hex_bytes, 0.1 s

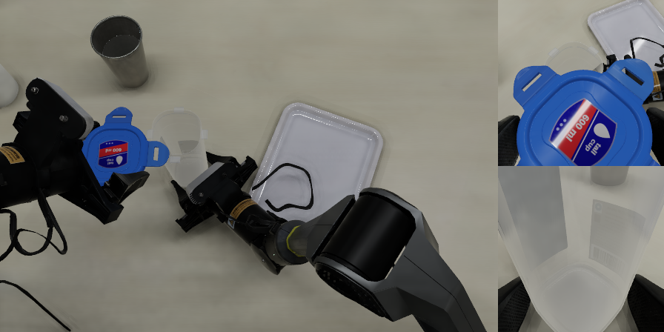R -96 760 271, -64 40 66, 72 1 69, 69. L -168 523 210, 46 75 47, 71 0 -70, 88. Camera 782, 0 94 35, 100 0 0

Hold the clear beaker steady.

7E28067DF7A480D82557A7C17CA86B7BE7F0854275
